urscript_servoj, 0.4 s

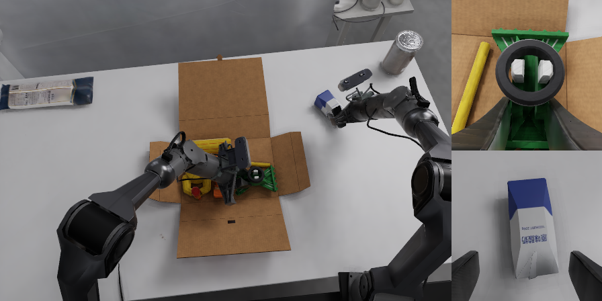R joints 0 112 -72 32 33 -59, 458 -355 77, 51 19 -84, 34 -94 0, 74. L joints -35 117 -76 -55 41 95, 306 -61 45, -3 -63 -77, -100 2 1, 25. Camera -2 3 875, 43 -3 -90, -12 -99 -3
servoj([0.0022, 1.9545, -1.2505, 0.5514, 0.5714, -1.0300]) # right
rq_move(76) # right
servoj([-0.6083, 2.0445, -1.3217, -0.9528, 0.7232, 1.6521]) # left
rq_move(193) # left

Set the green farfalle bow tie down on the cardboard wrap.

servoj([0.0172, 2.0075, -1.2676, 0.5756, 0.5360, -1.0496]) # right
servoj([-0.6087, 2.0678, -1.3079, -0.9882, 0.7031, 1.6981]) # left
rq_move(255) # left
